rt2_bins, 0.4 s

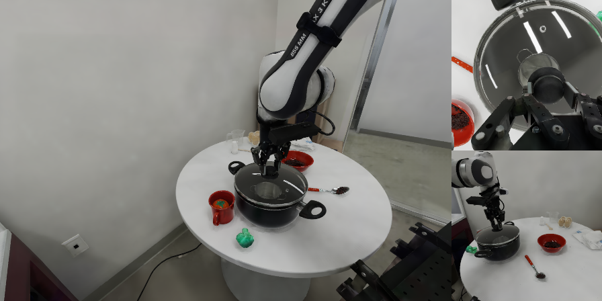R 521 94 167, -3 0 -100, 5 100 0, 45. Camera 137 403 501, 82 -33 -47, -40 -91 -7

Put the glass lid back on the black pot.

0 128 128 121 128 128 128 240
